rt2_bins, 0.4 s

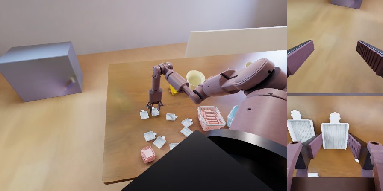R 529 -489 30, -1 -1 -100, -35 -94 1, 50. L 584 433 33, 75 -1 -67, -2 -100 -1, 81. Base. Head -37 41. Camera 48 -37 753, 60 -45 -66, -60 -80 0

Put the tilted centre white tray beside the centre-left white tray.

0 133 130 118 128 128 130 119 128 128 128 128 128 128 0 128 128 128 128 128
